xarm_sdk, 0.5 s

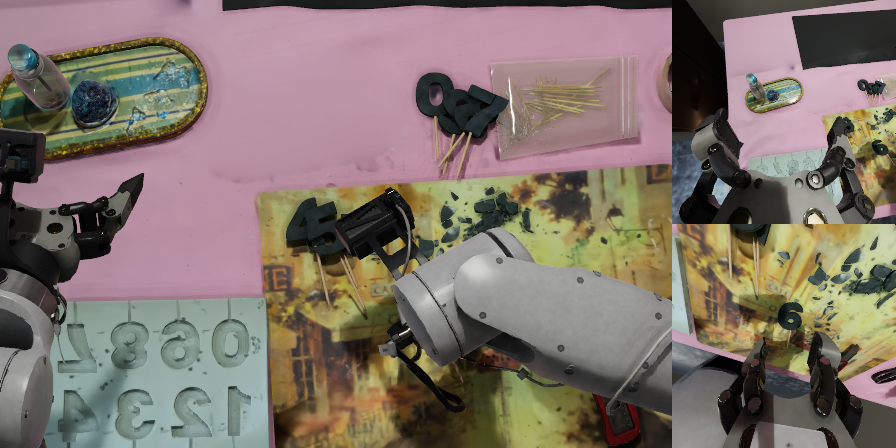R 320 -94 70, 4 3 -100, 45 -89 -1, 60. L 458 228 236, 81 -16 -57, -18 -98 1, 121. Camera 218 12 1163, 18 -2 -98, -8 -100 0
right.set_servo_cartesian([320.5, -93.8, 70.5, -179.4, -3.1, 26.6])
right.set_gripper_position(425)
left.set_servo_cartesian([458.4, 228.5, 235.6, 178.7, -55.6, -9.5])
left.set_gripper_position(850)

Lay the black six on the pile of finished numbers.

right.set_servo_cartesian([321.4, -92.3, 56.2, -179.7, 0.3, 27.8])
right.set_gripper_position(419)
